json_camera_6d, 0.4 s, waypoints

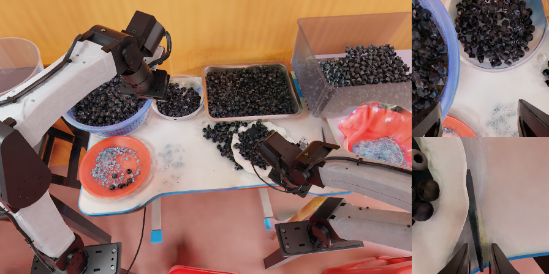R 229 118 745, 16 22 96, 83 50 -25, 18. L -140 -116 695, 5 15 99, 99 14 -7, 59. Camera 708, 1 -53 -85
{"right": {"position": [0.229, 0.118, 0.745], "rotation": [0.535, -0.839, 0.102, 0.830, 0.498, -0.250], "gripper": 0.018}, "left": {"position": [-0.140, -0.116, 0.695], "rotation": [0.146, -0.979, 0.142, 0.988, 0.137, -0.075], "gripper": 0.059}}

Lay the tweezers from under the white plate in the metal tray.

{"right": {"position": [0.231, 0.119, 0.747], "rotation": [0.537, -0.838, 0.102, 0.826, 0.497, -0.265], "gripper": 0.012}, "left": {"position": [-0.140, -0.116, 0.694], "rotation": [0.146, -0.979, 0.141, 0.988, 0.137, -0.074], "gripper": 0.060}}
